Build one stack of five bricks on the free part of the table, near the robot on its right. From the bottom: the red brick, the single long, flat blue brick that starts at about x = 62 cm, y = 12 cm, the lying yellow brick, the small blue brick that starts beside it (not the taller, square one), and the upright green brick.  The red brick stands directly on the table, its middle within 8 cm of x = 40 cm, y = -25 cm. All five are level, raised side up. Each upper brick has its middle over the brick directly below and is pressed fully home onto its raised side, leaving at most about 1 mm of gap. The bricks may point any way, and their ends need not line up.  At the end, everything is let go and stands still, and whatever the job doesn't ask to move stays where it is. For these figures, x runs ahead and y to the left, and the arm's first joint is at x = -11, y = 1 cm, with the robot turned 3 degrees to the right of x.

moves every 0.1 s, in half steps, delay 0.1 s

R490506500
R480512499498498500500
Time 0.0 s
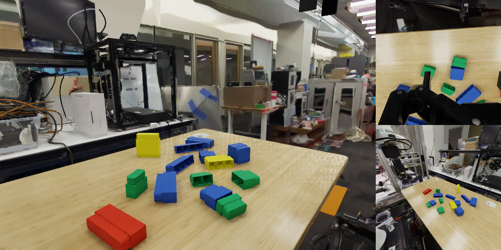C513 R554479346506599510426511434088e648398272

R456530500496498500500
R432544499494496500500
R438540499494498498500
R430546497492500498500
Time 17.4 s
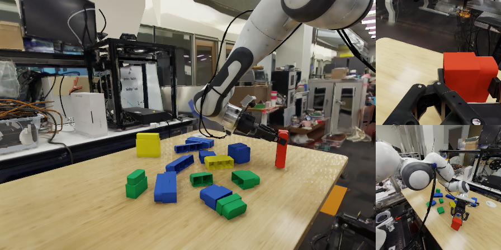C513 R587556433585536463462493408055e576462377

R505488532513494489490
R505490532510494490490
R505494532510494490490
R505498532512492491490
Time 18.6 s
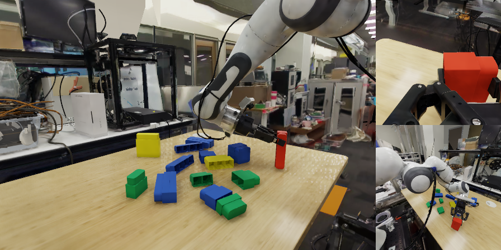C513 R587556434586534462462494408055e575465376

R509506530512492495490
R509506530512492495490
R507500528512494495490
R507494524512494495490
R505492518512496495490
R503492512512496495490
R502490508512498495490
R502490506512498495490
R500490502512500495490
R500488498512500495490
R500488498512500495490
R500488498512500495490
R500488500512500495490
R500488502512500495490
R500488502512500495490
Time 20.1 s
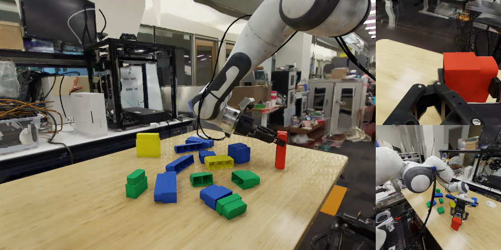C513 R586556433586534462462494408055e575465376

R500488502512500495490
R500488504512500497490
R502488506510498498490
R504488508506498498490
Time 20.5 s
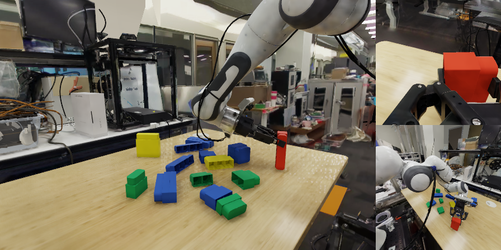C513 R586556432587534463461499408055e574464376

R504488508
R504492508
R504500506
R502504504
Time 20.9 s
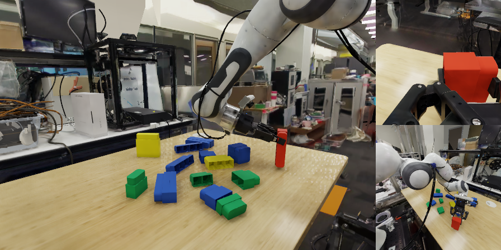C513 R586554433587534464461500408055e574462376

R500504502
hold
R500502504
R500502504
R502502504
R502502504
R500504504
R500504504
R500502504
R500502504
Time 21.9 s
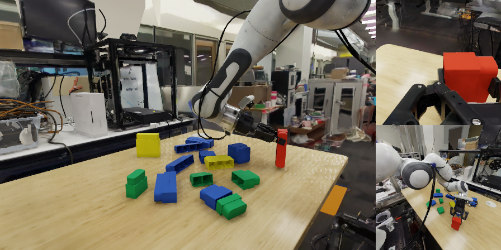C513 R587555433587534464462500408055e574462376

R498500504
hold
hold
R500506500
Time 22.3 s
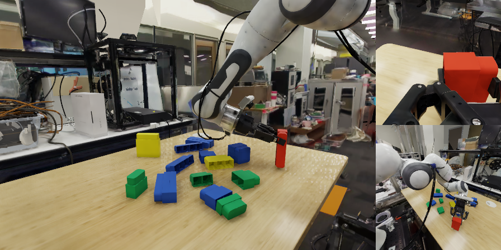C513 R586555433587534465462500407055e574462376

R500512500
R500516498
R500518498
R500512498
